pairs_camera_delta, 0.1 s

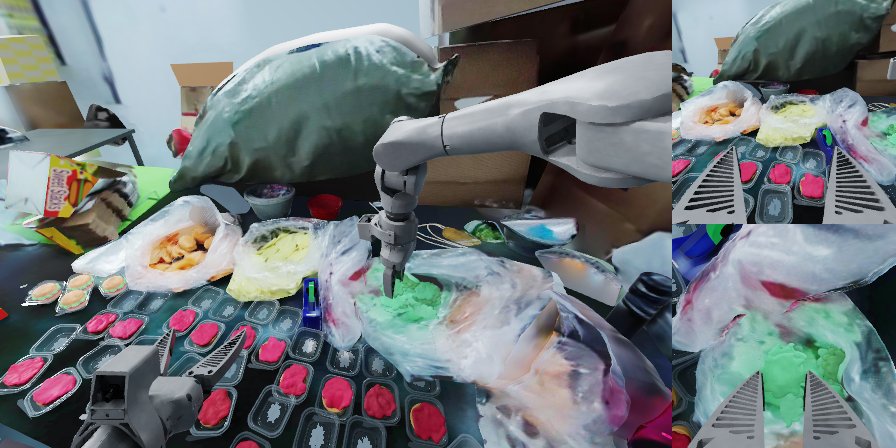R 157 164 726, 11 78 62, 54 -57 62, 55. L -233 202 491, 1 -22 98, 100 1 -1, 119. Base. Camera 659, 0 -84 -54

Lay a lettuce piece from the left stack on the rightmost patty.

R: position x=-2 y=-1 z=-1 rotation rx=+0.1 ry=-0.2 rz=+0.0 grip=-4 | L: position x=+0 y=+0 z=+0 grip=-1 | base forward=+0 left=+0 turn_left=+0.0
